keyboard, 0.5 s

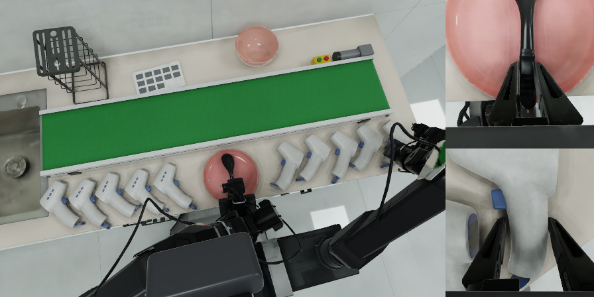R 559 837 207, 24 88 40, 87 0 -50, 40. L 38 822 77, -10 76 64, 99 -1 16, 15. Camera 855, 0 97 25, 100 0 0

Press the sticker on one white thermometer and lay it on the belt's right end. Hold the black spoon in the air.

R> r1 w1 x40 L> d1 r1 s1 x15
